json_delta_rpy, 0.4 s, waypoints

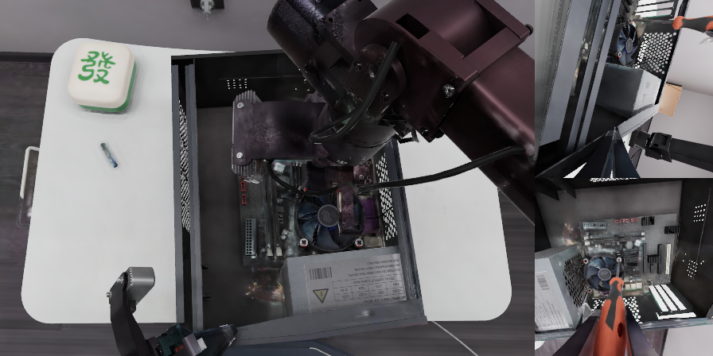R 306 -65 238, 4 8 -100, 100 -2 4, 22. L 131 43 180, 39 -73 -55, 28 -48 83, 0. Camera 158 5 706, 27 -2 -96, -1 -100 1

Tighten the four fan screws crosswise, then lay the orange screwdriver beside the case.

{"right": {"position": {"x": 0.2, "y": 0.2, "z": -4.3}, "rotation": {"roll": -0.2, "pitch": 0.3, "yaw": -0.2}, "grip": 0.00}, "left": {"position": {"x": -4.1, "y": 10.6, "z": -20.3}, "rotation": {"roll": 4.3, "pitch": 1.5, "yaw": 0.1}}}
